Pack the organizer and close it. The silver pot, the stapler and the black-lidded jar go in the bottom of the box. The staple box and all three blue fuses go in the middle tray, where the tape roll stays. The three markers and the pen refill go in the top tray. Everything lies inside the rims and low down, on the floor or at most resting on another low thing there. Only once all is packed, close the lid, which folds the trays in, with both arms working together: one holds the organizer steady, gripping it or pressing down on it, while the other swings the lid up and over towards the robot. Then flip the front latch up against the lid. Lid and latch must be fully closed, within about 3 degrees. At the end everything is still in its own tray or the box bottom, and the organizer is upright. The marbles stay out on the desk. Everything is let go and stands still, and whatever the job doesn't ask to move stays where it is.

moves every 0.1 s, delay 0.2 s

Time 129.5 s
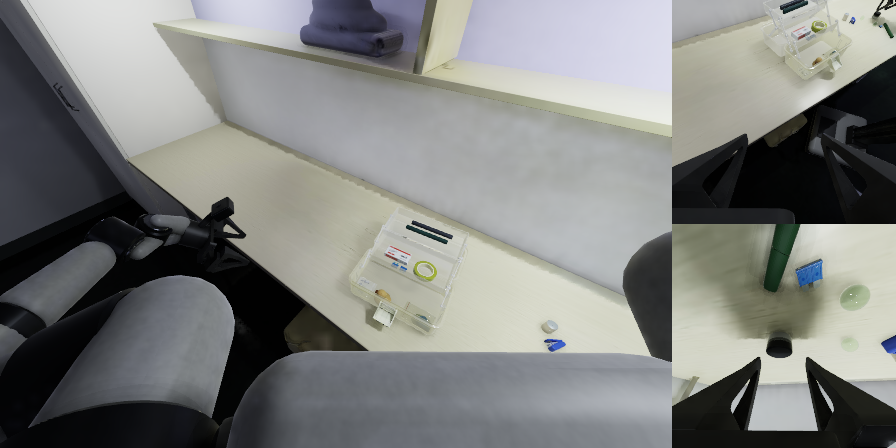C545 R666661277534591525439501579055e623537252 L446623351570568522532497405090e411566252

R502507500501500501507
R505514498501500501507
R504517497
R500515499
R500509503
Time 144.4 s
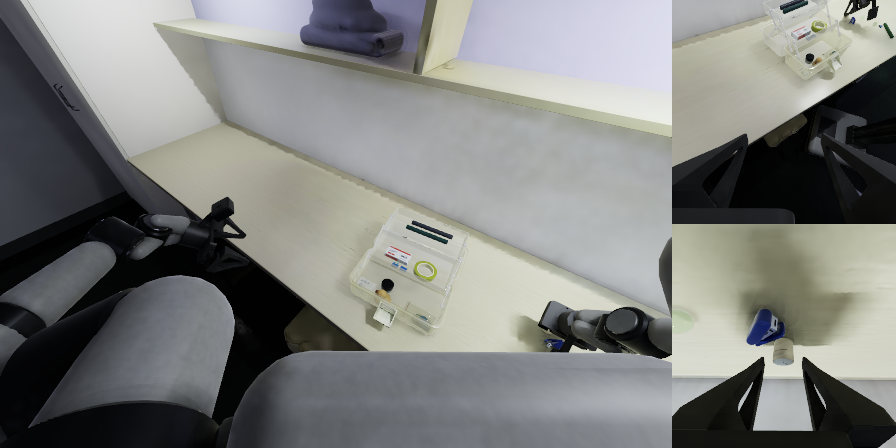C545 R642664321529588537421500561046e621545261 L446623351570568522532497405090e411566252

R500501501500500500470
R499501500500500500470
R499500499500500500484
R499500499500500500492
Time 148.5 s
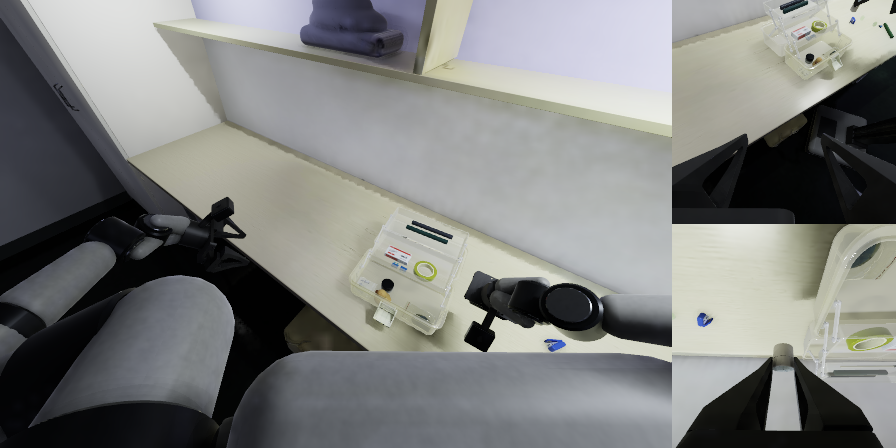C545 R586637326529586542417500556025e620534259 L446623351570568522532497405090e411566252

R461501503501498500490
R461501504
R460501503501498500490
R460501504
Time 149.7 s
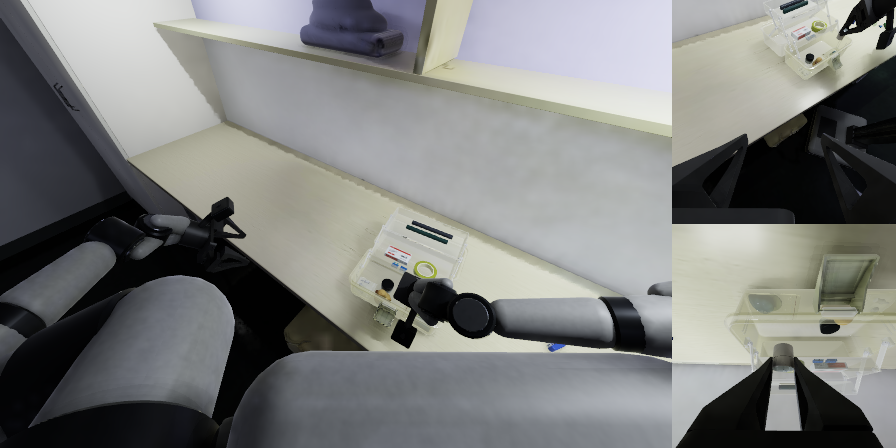C545 R555646331528585544415500553025e611558274 L446623351570568522532497405090e411566252

R506523513
R506522512
R505519511
R503515508
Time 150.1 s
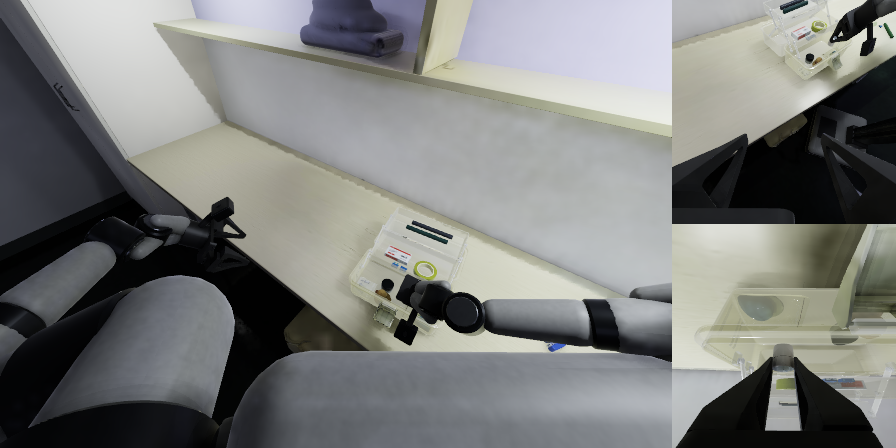C545 R558655336528585544415500553025e609562275 L446623351570568522532497405090e411566252

R503512508
R503510507
R503508506
R502507505
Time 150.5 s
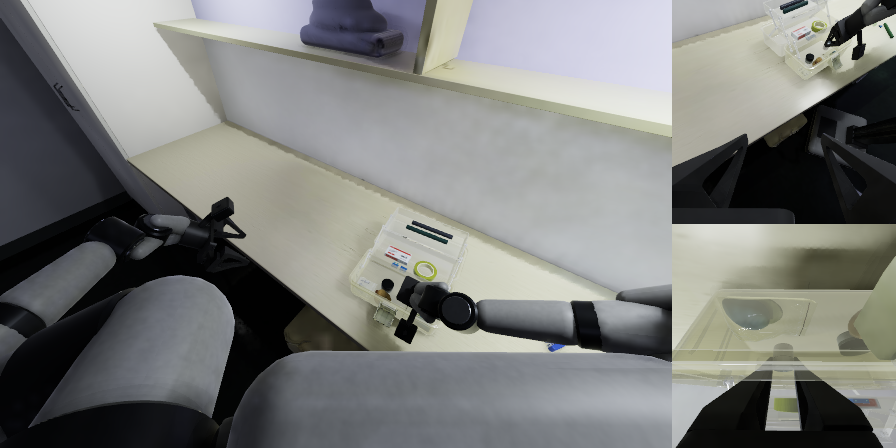C545 R560661339528585544415500553025e607566276 L446623351570568522532497405090e411566252

R502507505
R502507506
R503507505
R502505504
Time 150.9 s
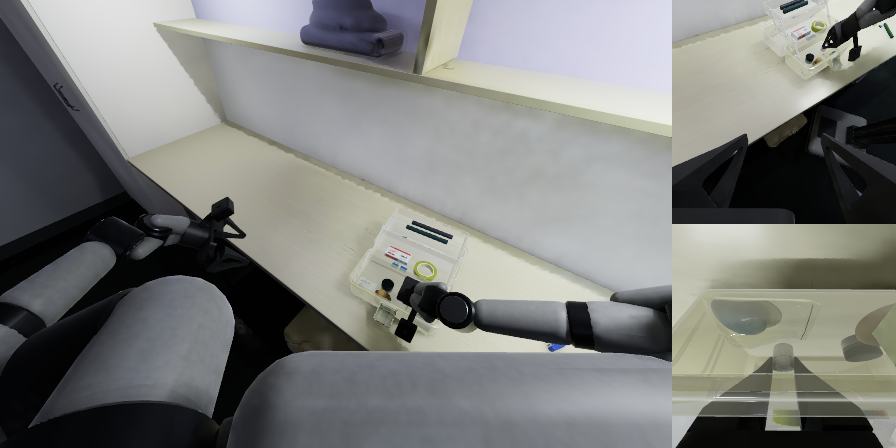C545 R561664340528585544415500553025e606567276 L446623351570568522532497405090e411566252

R501503503501499500514
R501501503501499500510
R501501503501500500507
R501501502
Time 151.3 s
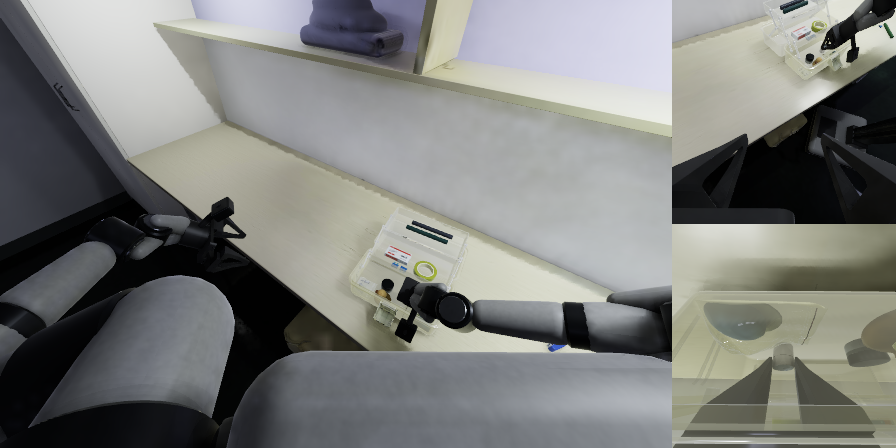C545 R561665341528585544415500553031e606568277 L446623351570568522532497405090e411566252

R501501502
R501500502
R501499502
hold
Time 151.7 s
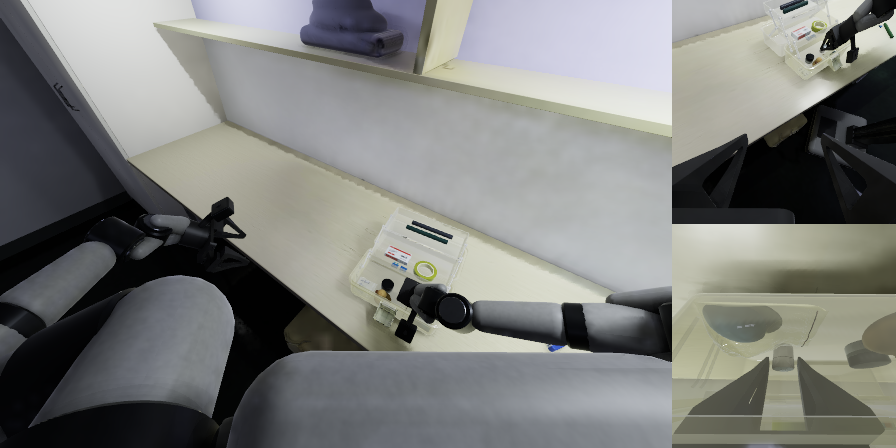C545 R561665341528585544415500553034e606568276 L446623351570568522532497405090e411566252

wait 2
R499495498
R499490496
R494479490
R493472486
R491469484
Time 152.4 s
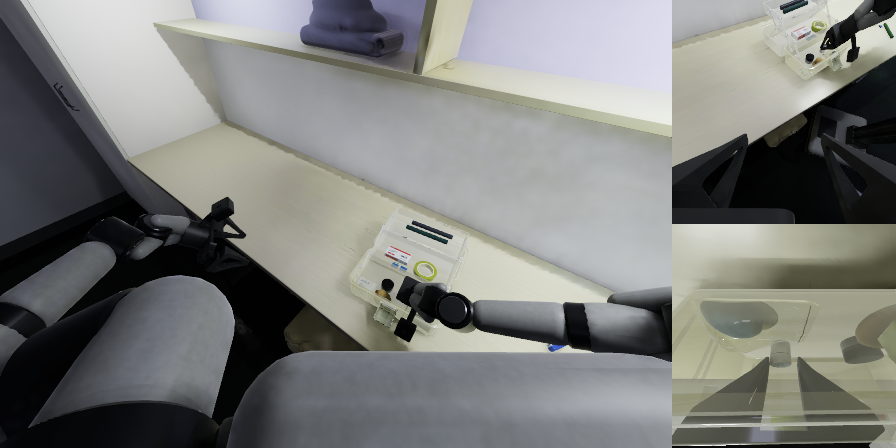C545 R560663340527585545415499553034e606567276 L446623351570568522532497405090e411566252

R493468485
R499469484499501499500
R505471483499503500500
R521481487499506501500
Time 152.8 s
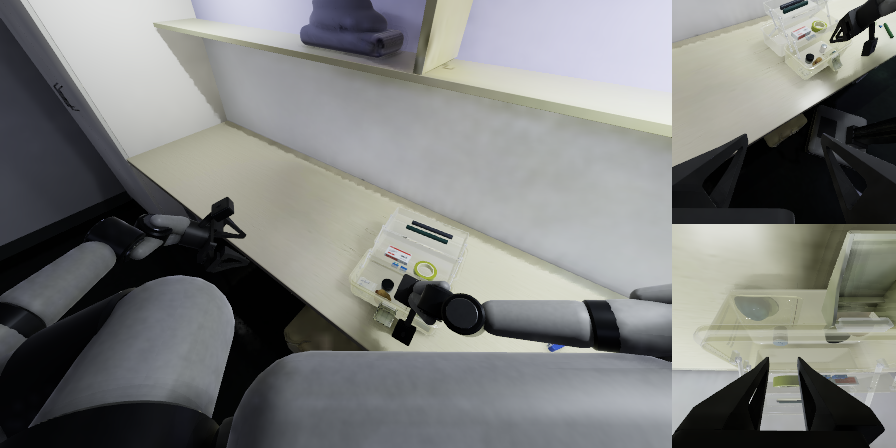C545 R556651334526585545415499552034e610561274 L446623351570568522532497405090e411566252

R532492489498508502500
R538498490497510503500
R535498490497510503500
R533497493499509503513
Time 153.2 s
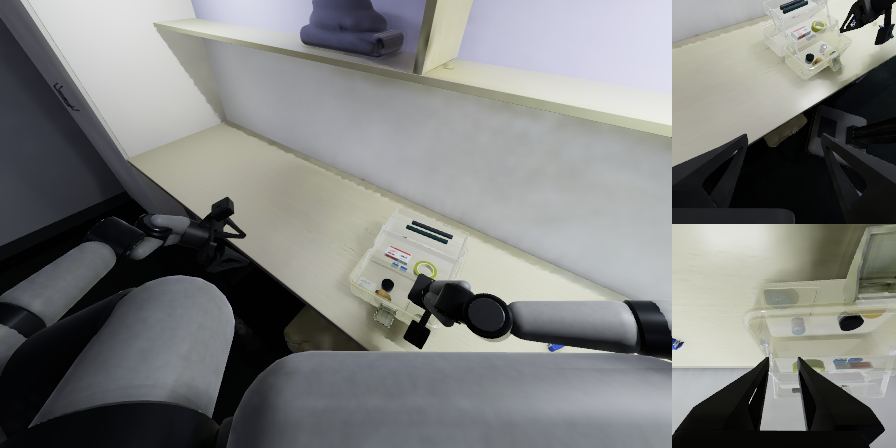C545 R564646329528587541419498559034e614553270 L446623351570568522532497405090e411566252

R534498491498509503513
R535499489497509503508
R534498491498509503500
R533498491498509503500
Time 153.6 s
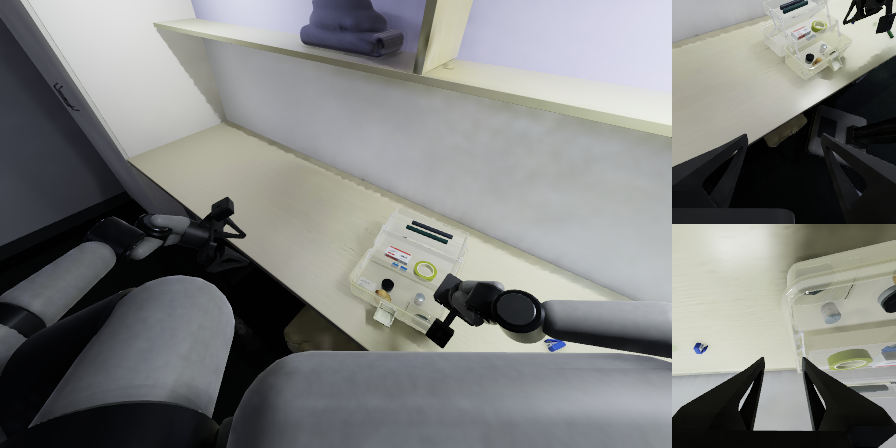C545 R578646327529589535428497569046e618546265 L446623351570568522532497405090e411566252

R532499490498509503500
R533499491498509503500
R534500490497509502500
R537501489497510501500
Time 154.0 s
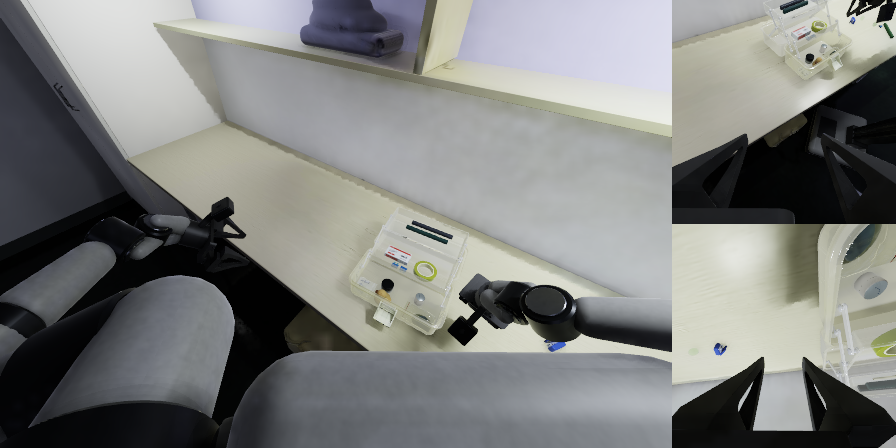C545 R591645324529591530437494578046e620540261 L446623351570568522532497405090e411566252

R537502489498511502500
R535504488497511502500
R535505488497511501500
R533506488498511501500
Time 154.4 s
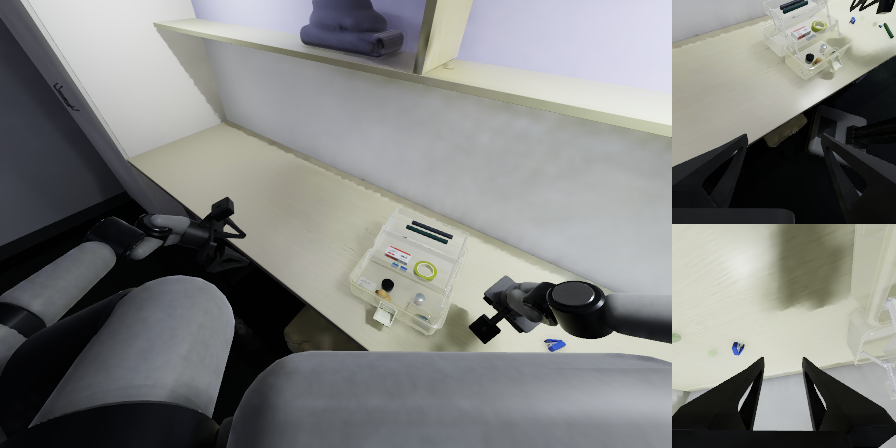C545 R607646320530593522450495587046e621535258 L446623351570568522532497405090e411566252

R533507487497512502500
R533509486497512502500
R534509487498512501500
R531511486497513501500
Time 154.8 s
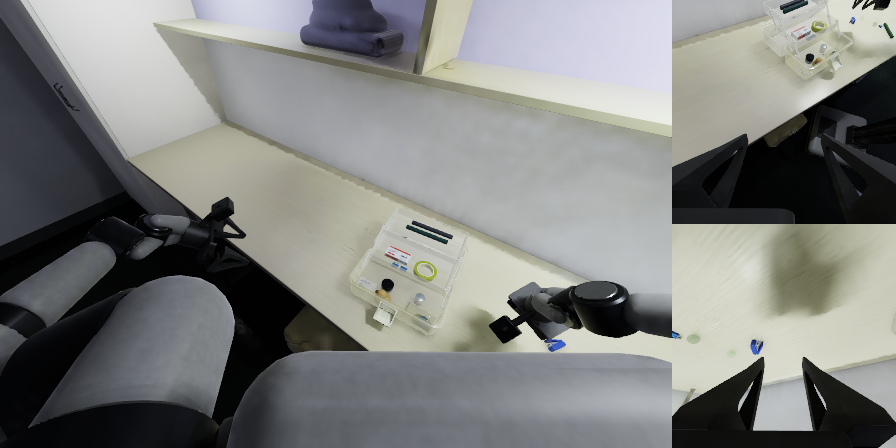C545 R618649317531594516463496593046e622533257 L446623351570568522532497405090e411566252

R528511486497512501500
R517506492498507501500
R511508493499505501500
R510510495499505501500
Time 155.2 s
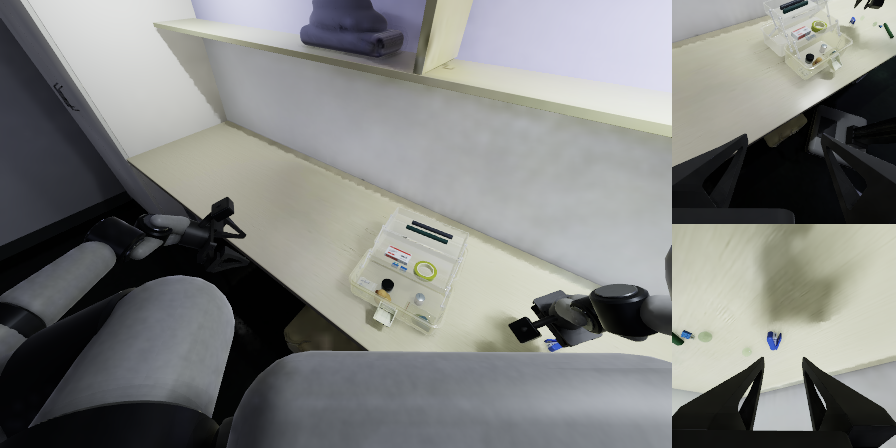C545 R631652312532594508479499598046e622534257 L446623351570568522532497405090e411566252

R512511494499505500500
R507509495499504501500
R502505498
R501505499
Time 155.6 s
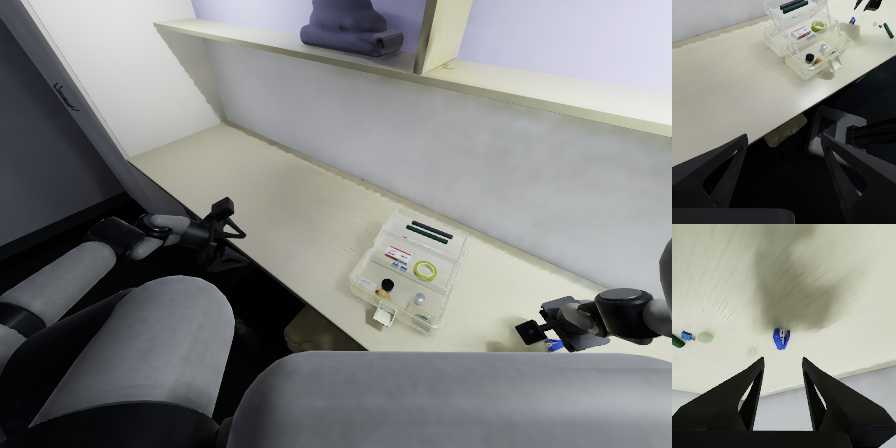C545 R636656311533594505485500599046e622536257 L446623351570568522532497405090e411566252

R500506500
R500508499
R500508499
R501507500
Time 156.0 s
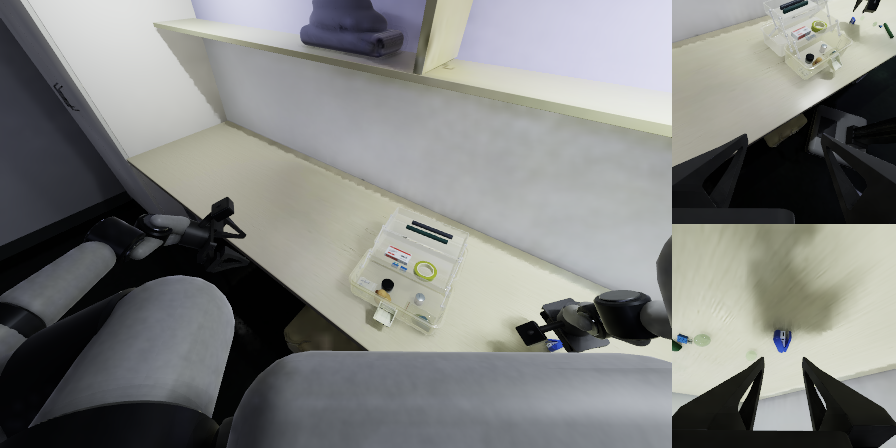C545 R637658310532594505486500599046e622538258 L446623351570568522532497405090e411566252

R501506500
R499503500
R498501499
hold
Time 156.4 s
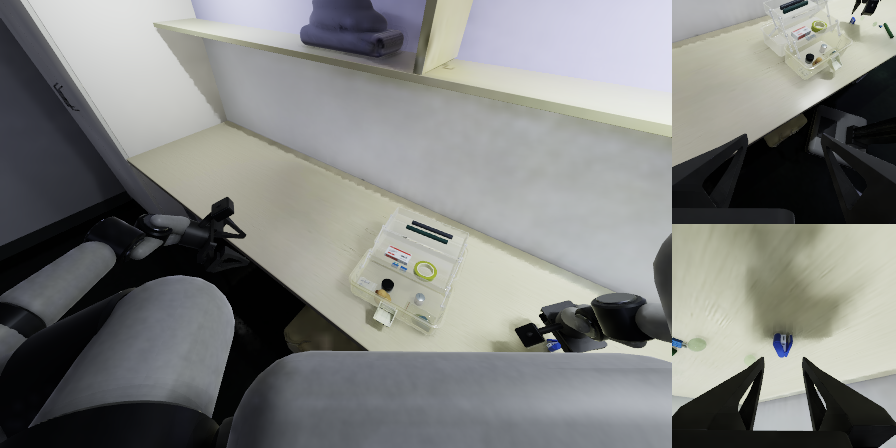C545 R638660310532595505487500599046e622540259 L446623351570568522532497405090e411566252

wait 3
R500506499499501500507
R502513499499503500507
R504517499
R504517498
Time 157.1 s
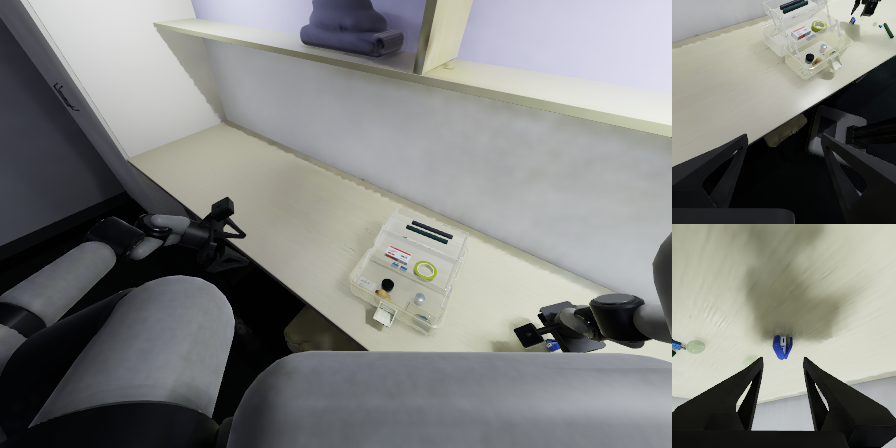C545 R638662311532595504487500599050e622542259 L446623351570568522532497405090e411566252

R504511499
R502507500
R502504502
R502503502
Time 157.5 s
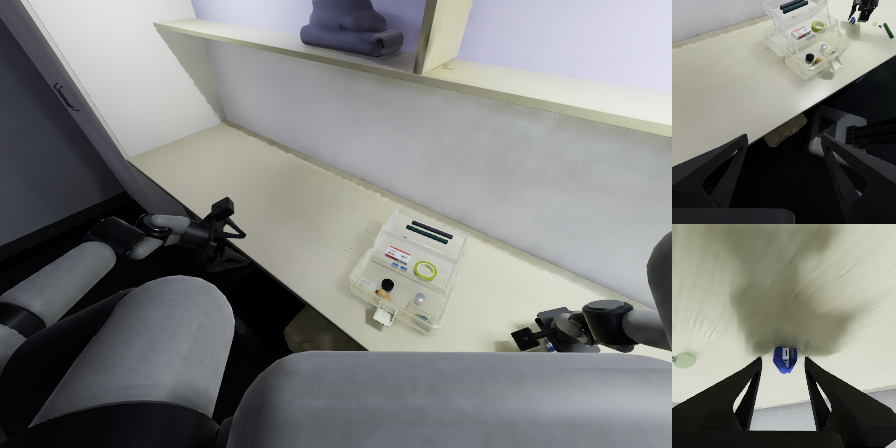C545 R639668310532595503489501599052e621547260 L446623351570568522532497405090e411566252

R501501500500500500464
R500500500500500500464
R501499500500500500477
R501500500500500500495
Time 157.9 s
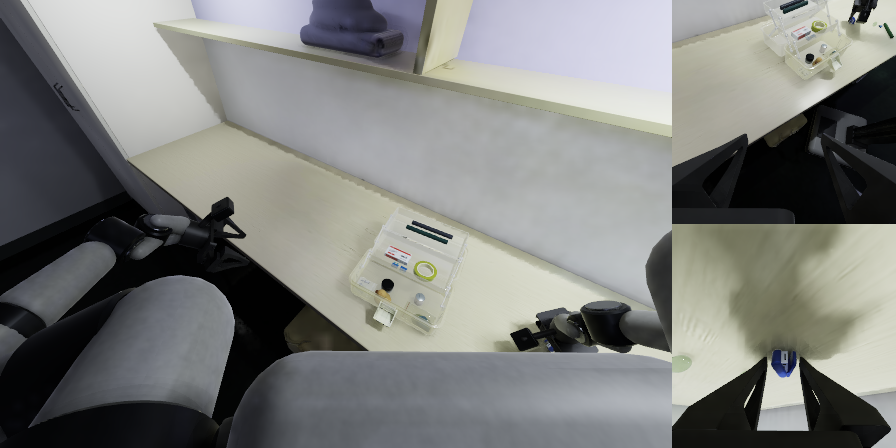C545 R640669310532595503489501599030e621548261 L446623351570568522532497405090e411566252

R501500500500500500495
R501499500500500500495
R500494499500500500505
R500489499
R497478499
R496469500
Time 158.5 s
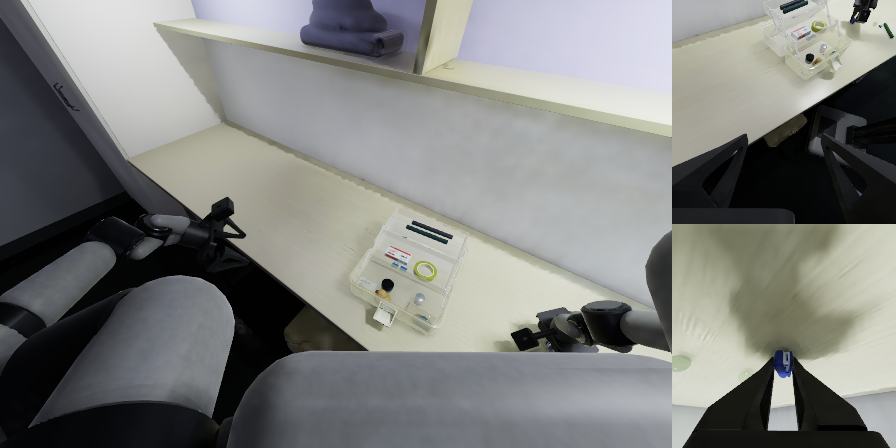C545 R640668310532595503489500599021e621546260 L446623351570568522532497405090e411566252

R498477501
R502489501
R500498498
R498500496
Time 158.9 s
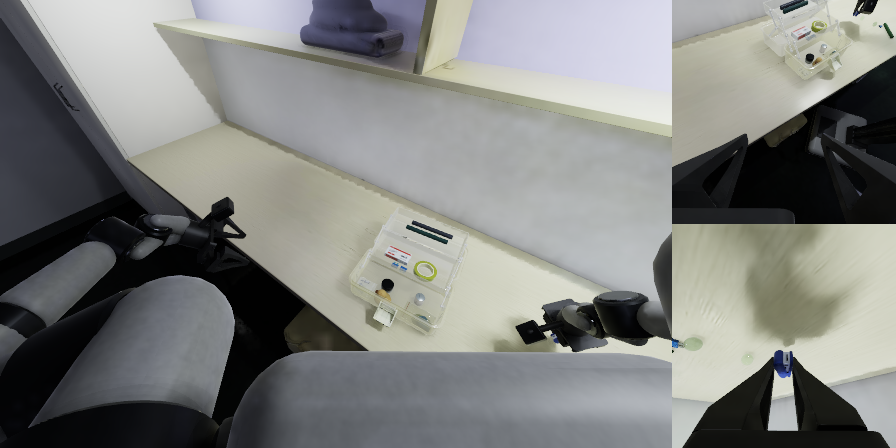C545 R639660312532595506488498599021e622540259 L446623351570568522532497405090e411566252

R498500496
R498500497
R498500498
hold
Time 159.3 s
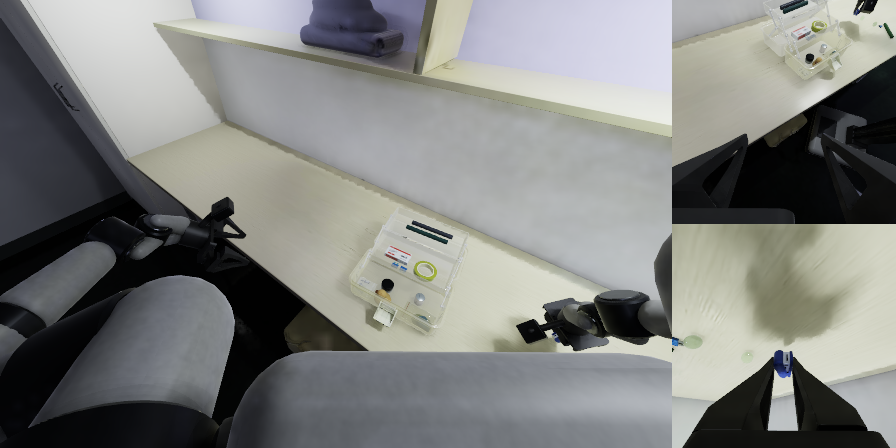C545 R639659311532595505488499599021e622540259 L446623351570568522532497405090e411566252

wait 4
R489493505500496500500
R477487511500492501500
R470483517501489502500
R473481520502489501500
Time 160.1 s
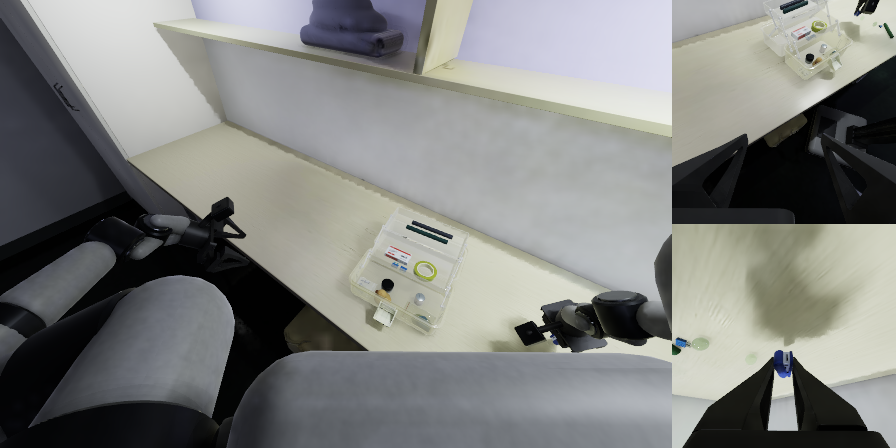C545 R635659311531595504486501599021e622539259 L446623351570568522532497405090e411566252

R475481518501490501500
R472483515500490501500
R471484515501489501500
R471483517501489501500
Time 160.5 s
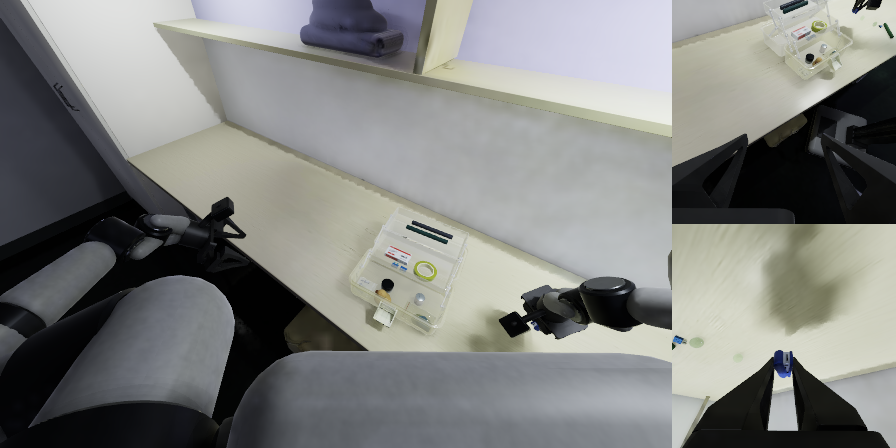C545 R624652317528596509472500596021e622536258 L446623351570568522532497405090e411566252

R472483517501489501500
R472482517502489501500
R470483516501489501500
R469484516501489501500
